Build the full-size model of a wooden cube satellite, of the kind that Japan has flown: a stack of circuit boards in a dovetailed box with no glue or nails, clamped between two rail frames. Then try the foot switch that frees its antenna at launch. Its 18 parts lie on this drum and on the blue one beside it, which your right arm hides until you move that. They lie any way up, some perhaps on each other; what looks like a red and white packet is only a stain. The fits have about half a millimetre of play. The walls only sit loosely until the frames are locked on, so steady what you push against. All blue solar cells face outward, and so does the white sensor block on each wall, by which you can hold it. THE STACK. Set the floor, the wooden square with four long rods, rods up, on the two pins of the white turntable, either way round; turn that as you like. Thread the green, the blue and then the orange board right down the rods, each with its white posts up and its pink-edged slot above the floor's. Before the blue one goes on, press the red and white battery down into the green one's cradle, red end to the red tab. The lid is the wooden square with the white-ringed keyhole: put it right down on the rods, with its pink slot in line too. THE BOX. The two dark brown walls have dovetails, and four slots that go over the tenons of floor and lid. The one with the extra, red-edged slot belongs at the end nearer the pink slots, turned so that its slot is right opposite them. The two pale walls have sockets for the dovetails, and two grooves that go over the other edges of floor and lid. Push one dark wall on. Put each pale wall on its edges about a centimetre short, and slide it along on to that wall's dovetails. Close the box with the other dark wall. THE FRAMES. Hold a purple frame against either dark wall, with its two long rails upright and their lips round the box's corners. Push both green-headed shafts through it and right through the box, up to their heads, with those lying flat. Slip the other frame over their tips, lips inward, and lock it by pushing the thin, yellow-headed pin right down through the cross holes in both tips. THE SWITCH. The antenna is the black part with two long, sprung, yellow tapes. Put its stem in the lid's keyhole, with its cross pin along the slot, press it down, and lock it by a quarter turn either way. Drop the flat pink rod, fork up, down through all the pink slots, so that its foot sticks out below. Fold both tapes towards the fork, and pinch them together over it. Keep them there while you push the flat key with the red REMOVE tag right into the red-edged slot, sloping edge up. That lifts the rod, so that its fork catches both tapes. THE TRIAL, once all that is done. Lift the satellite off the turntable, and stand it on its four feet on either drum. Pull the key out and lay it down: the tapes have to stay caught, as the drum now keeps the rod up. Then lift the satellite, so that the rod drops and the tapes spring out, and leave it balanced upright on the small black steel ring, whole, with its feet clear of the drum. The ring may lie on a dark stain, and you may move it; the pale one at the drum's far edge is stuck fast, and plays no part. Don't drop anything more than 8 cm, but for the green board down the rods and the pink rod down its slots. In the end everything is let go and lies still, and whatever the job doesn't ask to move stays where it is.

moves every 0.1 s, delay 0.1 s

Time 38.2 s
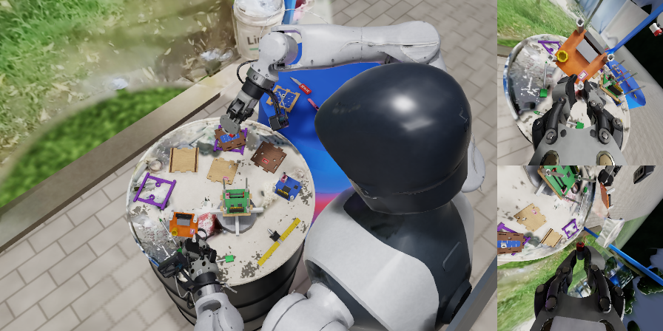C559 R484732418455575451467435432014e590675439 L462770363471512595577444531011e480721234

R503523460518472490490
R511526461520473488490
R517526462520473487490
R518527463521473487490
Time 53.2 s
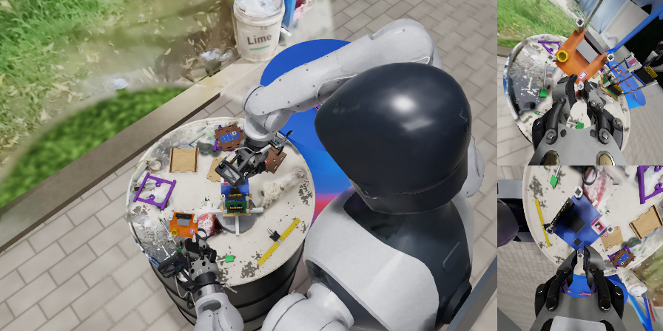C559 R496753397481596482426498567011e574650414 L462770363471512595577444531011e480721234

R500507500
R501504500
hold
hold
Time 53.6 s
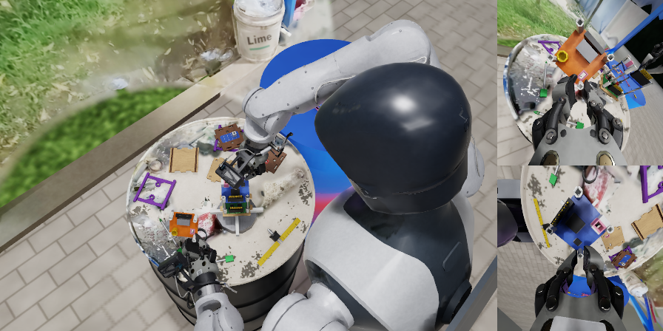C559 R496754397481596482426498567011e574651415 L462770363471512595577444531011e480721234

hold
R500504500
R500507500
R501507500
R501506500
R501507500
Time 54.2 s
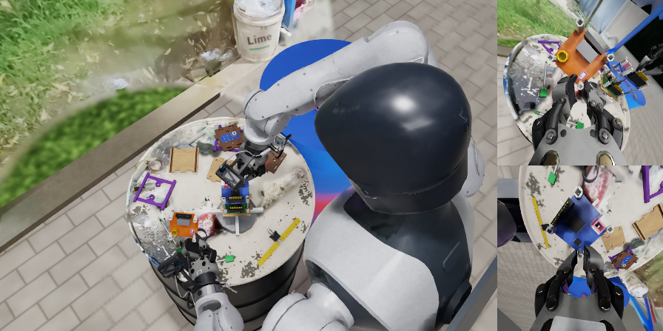C559 R496756397481596482426498567011e573652415 L462770363471512595577444531011e480721234

R500506499
R500507499
R500507500
R500506500
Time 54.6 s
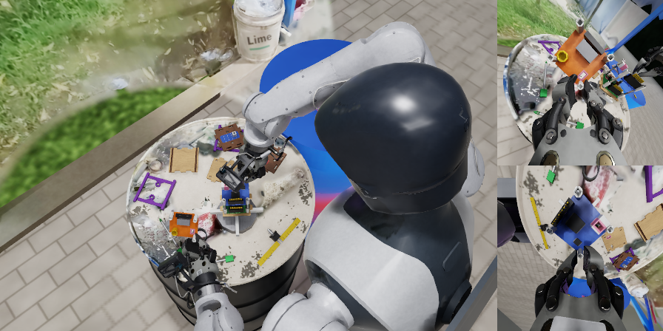C559 R496759397481596482426498567011e572652415 L462770363471512595577444531011e480721234

R500506500
R500507500
R500506500
R500506500
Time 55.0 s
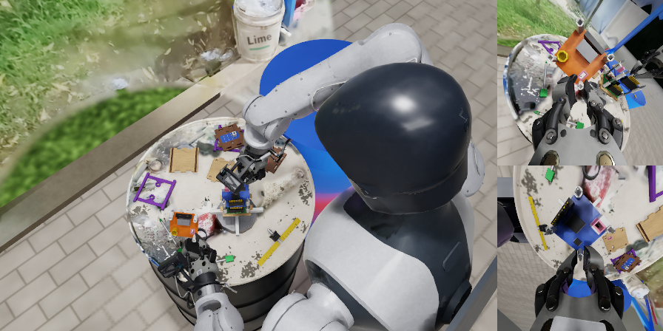C559 R496761397481596482426498567011e571654416 L462770363471512595577444531011e480721234

R500507500
R500506500
R500506500
R500507500
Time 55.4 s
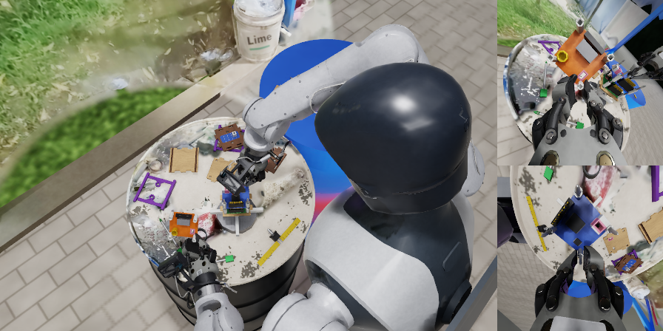C559 R496764397481596482426498567011e570655416 L462770363471512595577444531011e480721234

R500506500
R500503500e501504505
Re502503504
hold
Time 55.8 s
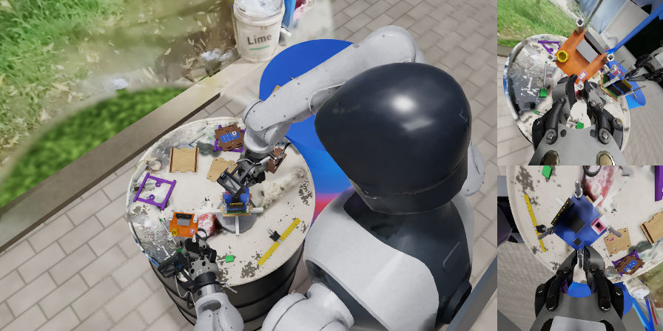C559 R496765397481597482426498567011e569656417 L462770363471512595577444531011e480721234

hold
R500499500500500500514
R500500500500500500510
R500500500500500500507
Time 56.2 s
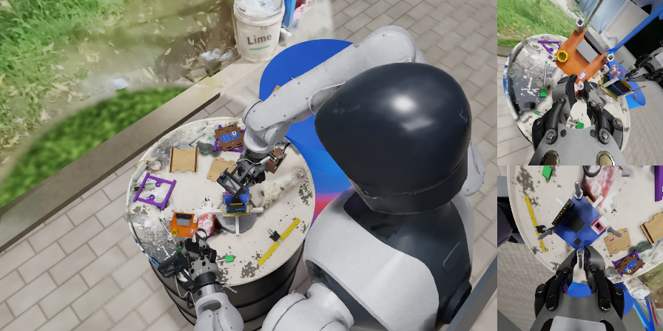C559 R496765397481596482426498567016e570656417 L462770363471512595577444531011e480721234

hold
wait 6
R501490501
R502481501
R502466502
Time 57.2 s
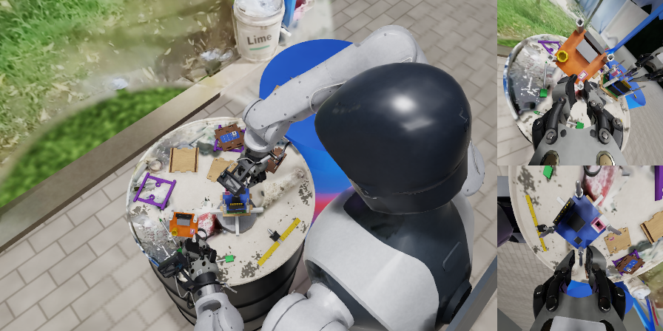C559 R496763397482597482426499567020e571655417 L462770363471512595577444531011e480721234

R503456503
R507465501496507509500e539488512
R512479498492513516500e553496524
R523490492487516519509
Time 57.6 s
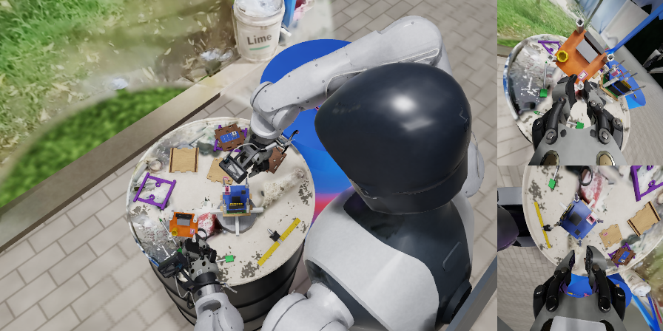C559 R499750398469593479433494574020e585651421 L462770363471512595577444531011e480721234

R524493492485518522509
R527511491485519522512
R526527491485520522508
R524551489486514515505e516554535
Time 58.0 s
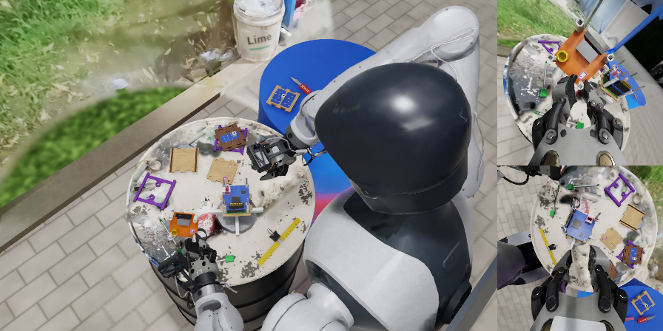C559 R505750396437574477456490589032e603657431 L462770363471512595577444531011e480721234

R520567490489509508500e494563533
R516574492491508505500
R514574493492507505500
R503558492495504501500
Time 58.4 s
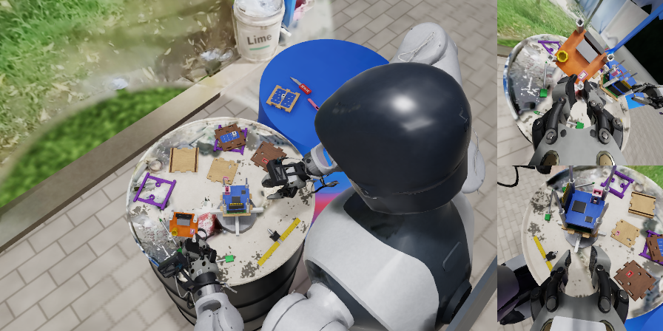C559 R510777394420556479471496596035e601681442 L462770363471512595577444531011e480721234

R492542490497501498500
R481523492e480527500
R481518495e484522499
R488509506500495500500
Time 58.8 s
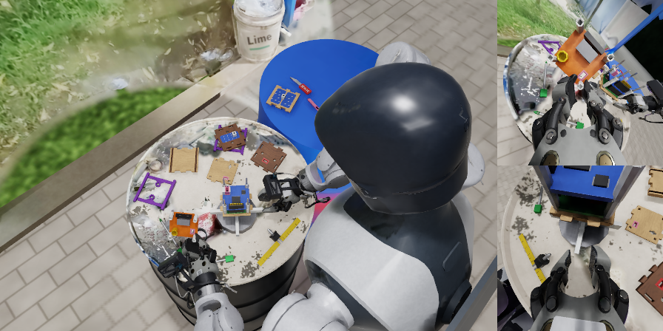C559 R505790393421557479473498596035e594693444 L462770363471512595577444531011e480721234

R494503515500490500500
R493500526501486500500
R490499530502484501500
R485499531503484501500
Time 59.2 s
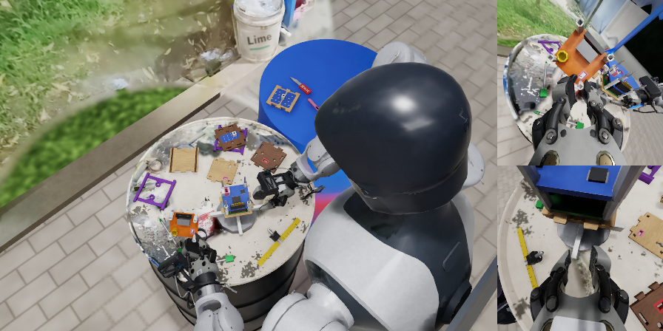C559 R503791398428557461453500588036e591693444 L462770363471512595577444531011e480721234

R482499527502483501500
R479498524502483501500e482505496
R477499520502483500500e478510495
R475499515501483501500
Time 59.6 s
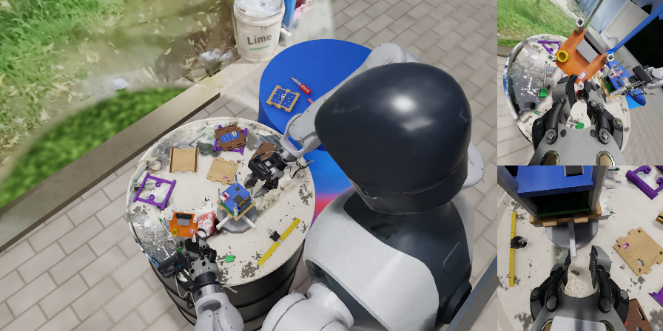C559 R498790405439557446433500575036e586693442 L462770363471512595577444531011e480721234

R473499513501483501500
R474500508501484501500
R474500505502485501500
R480500502501489501500
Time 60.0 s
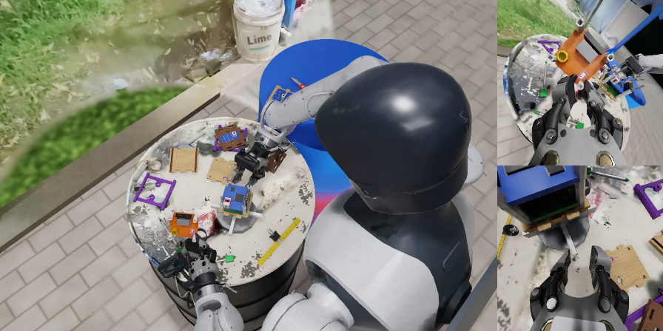C559 R489790410456557431415499553036e573699437 L462770363471512595577444531011e480721234

R484500501501493501500
R495501500500498500500
R503500500500502500500
R505500500
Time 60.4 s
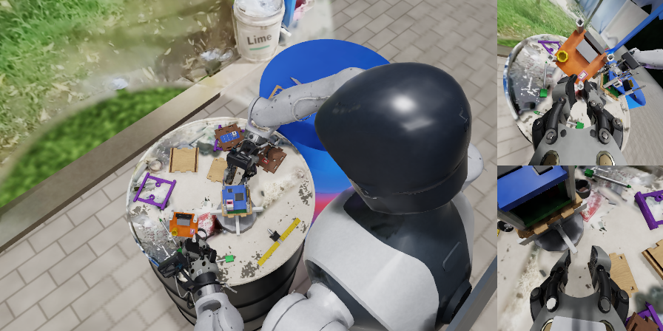C559 R486791410459558429413499550036e568703434 L462770363471512595577444531011e480721234

R502498501
hold
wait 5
R504495506 L504495504499507499490
R507491511 L508491508498514499490
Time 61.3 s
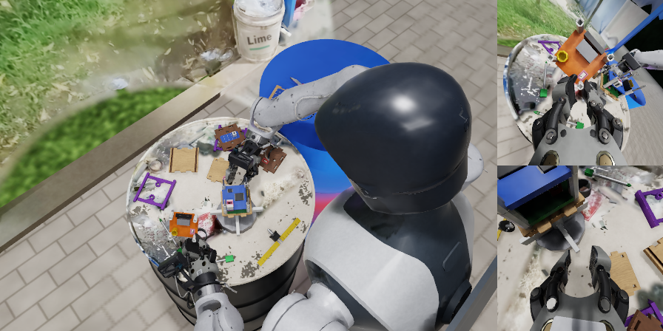C559 R487790410459557429413499550036e571701436 L464769363475514596577443528011e479719235

R507482518497506504500 L509483513496522501490
R507476521493511508500 L512481516494528502490
R504475519489516512500 L509478516493529506490
R499477514487520515500 L508478516492529509490
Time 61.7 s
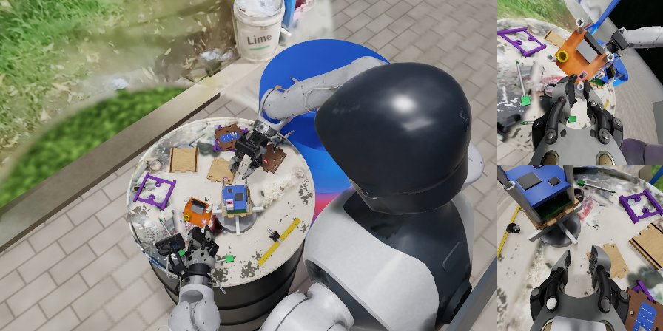C559 R489782417447549431420495559036e577699439 L470764368509521597583445504011e474715237

R499479510486521515500 L507478516492527512490
R500480509486521515500 L507477517493526514490
R500480509485521515500 L508477517492525516490
R500481509485520515500 L507478518492524518490
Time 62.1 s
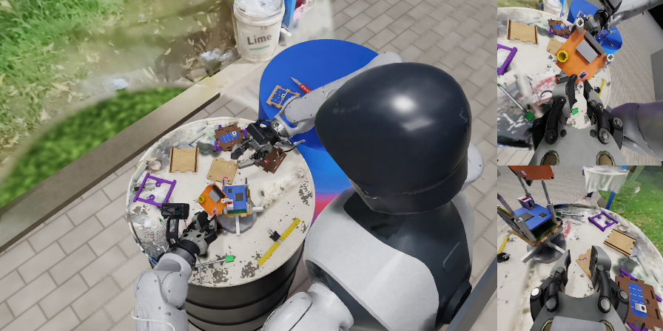C559 R486771423416517448447493584036e592703444 L476758373544543579587460473011e468720248

R500486506488516512500 L508478517492523520490
R501491503491512509500 L509479517492521521490
R501496501496506505500 L510479516491519523490
L510481515491518525490
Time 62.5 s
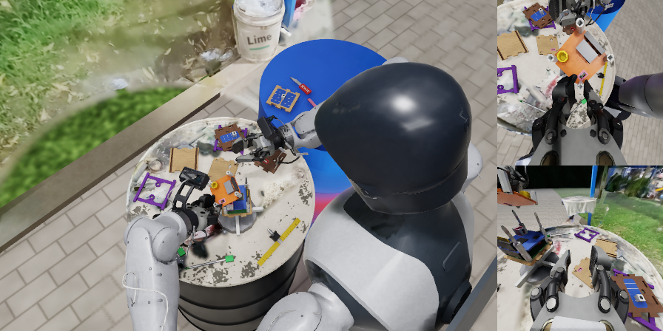C559 R486767425407500463463497593036e597708445 L480752377550565558585478452011e461724264

L509488514492516525490
L508495513492514524490
L506505508495508513490e491482523
L503511505499502503490e494484502
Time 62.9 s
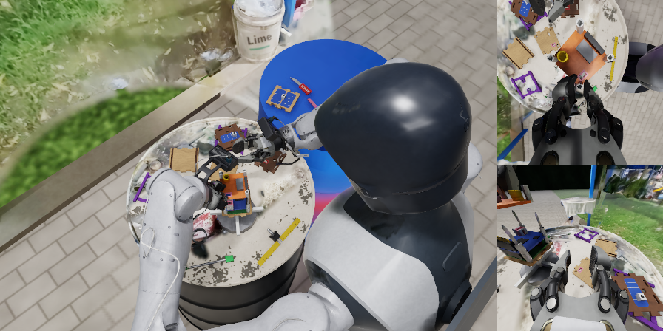C559 R486767425407500463463498593036e598708445 L484749383535585539576498435011e455721282

L496511499
L498504499
hold
hold
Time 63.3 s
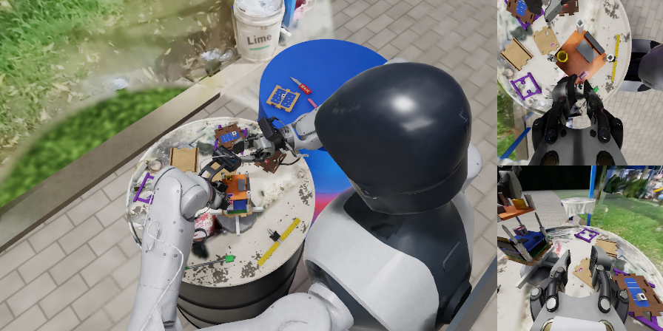C559 R486767425407499463463498593036e598708445 L483752382534586538577498436011e454718283

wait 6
L500502500501501501490
L499504501
L501505499
L501506499e497488495
L501507499e496486494
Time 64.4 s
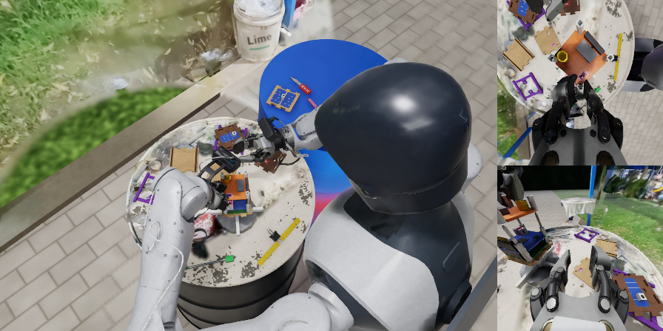C559 R486767425407499463463498593036e598708445 L483754383534585539576499435011e454717282

L499506499
L500507500
L500507500
L501507499
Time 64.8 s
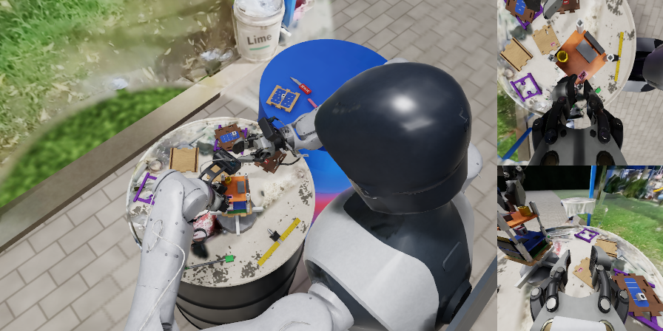C559 R486767425407499463463498593036e598708445 L483756383533586539576500435011e453714281

L501504499e499495497
Le499494497
hold
hold
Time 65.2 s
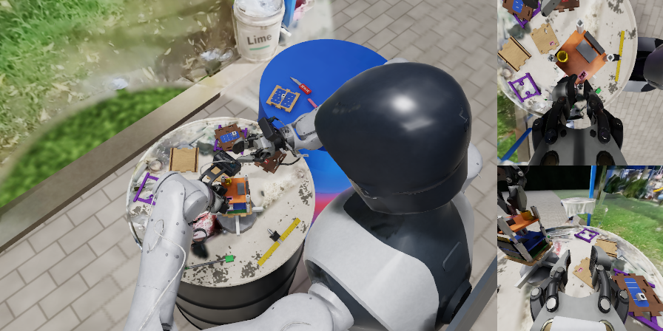C559 R486767425407499463463498593036e598708445 L483757383533586539576500435011e453714280

L501503500
L501506500
L501505500
L500506500
L500507500
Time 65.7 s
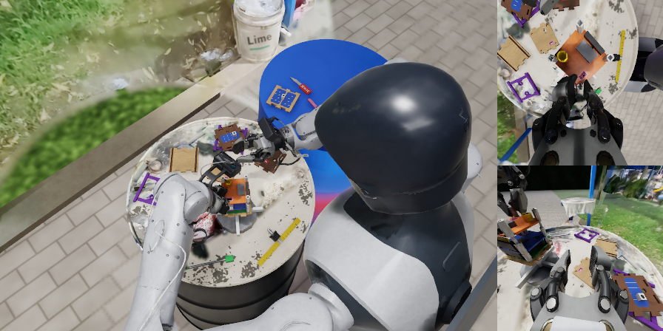C559 R486767425407499463463498593036e598708445 L483759383533586539576500435011e453714280

L501506500
L501506500
L500507500e500498498
L500506500e499497498
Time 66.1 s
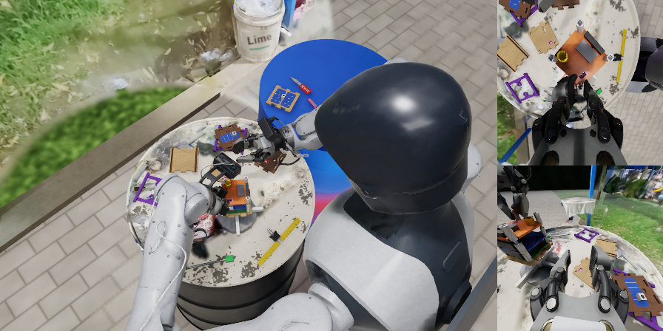C559 R486767425407499463463498593036e598708445 L483761383534586539576499435011e453715280

L500502500
hold
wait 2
L500500500501500500514
L500500500501500500510
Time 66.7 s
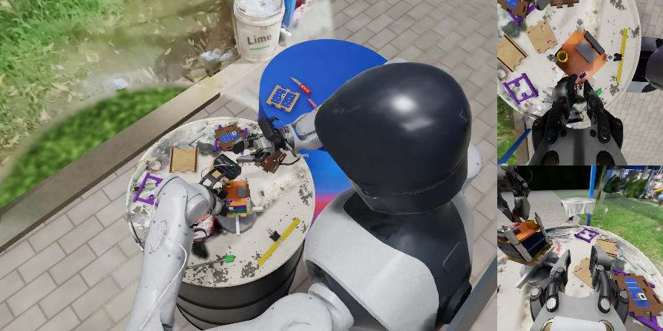C559 R486767425407499463463498593036e598708445 L483762383534586539576499435012e453714280

L500501499500500500507
hold
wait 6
R499503500500502493500 L499493499
R499507500500505487500 L497487497
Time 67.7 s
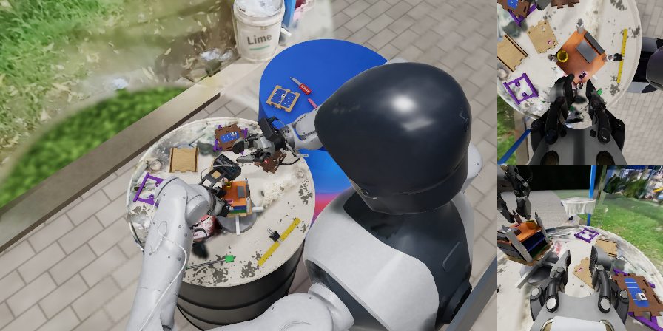C559 R486769425407504465465500594036e598706445 L483762382534586539576499435020e453713279

R498508500501508480505 L494476495
R499513500501511473505 L493469493
R498510499501511472528 L493472495
R498509498501510473526 L495479497
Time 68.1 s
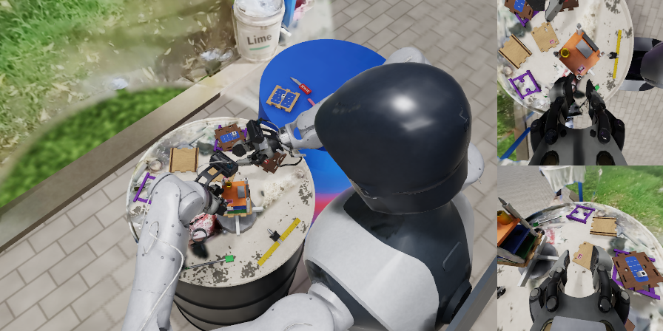C559 R486776427410539480482509598051e599698445 L481752380534586539576499435020e453710278

R497510496502510473515e485481497 L498489498
R496510495502510472500e476484495 L499495500e498490499
R495510494501510472525 Le498490499
R494510496502510472525
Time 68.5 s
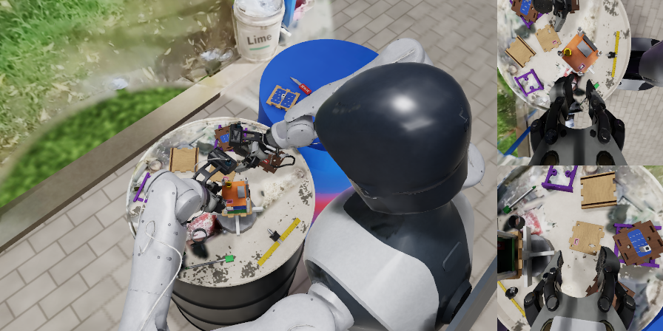C559 R486783427434575495505510599075e590690443 L480749379534586539576500435020e452707277

R493510497502510472515
R493511497502510472500
R493509497503507479500
R493507496502505485500e466506482
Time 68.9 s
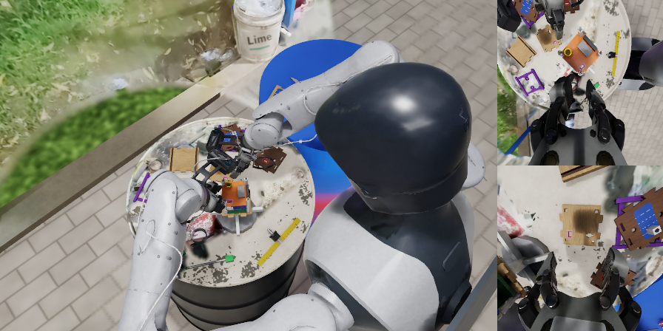C559 R485788427467594505523502597090e574687436 L480749379534586539576500435020e452706277

R497505497501503491500e483506491
R496502497 Le499494499
R499501497 Le499494499
hold
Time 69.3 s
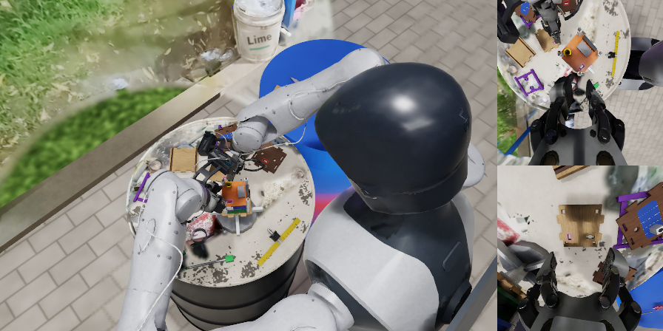C559 R484789427474596507526500597090e567688433 L480749379534586539576500435020e452705277

hold
hold
hold
hold
hold
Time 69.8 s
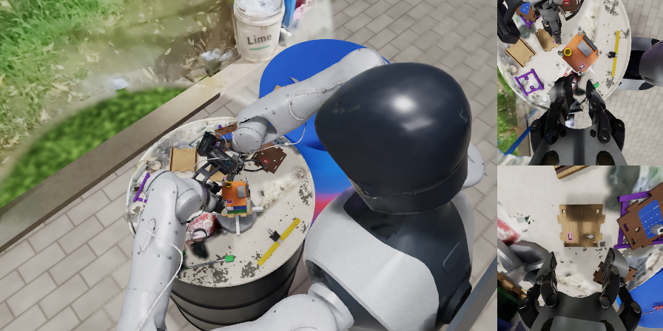C559 R484789426475596507525499597090e567688433 L480749379534586539576500435020e452705277

hold
hold
R500503500
R500507500
R499508501
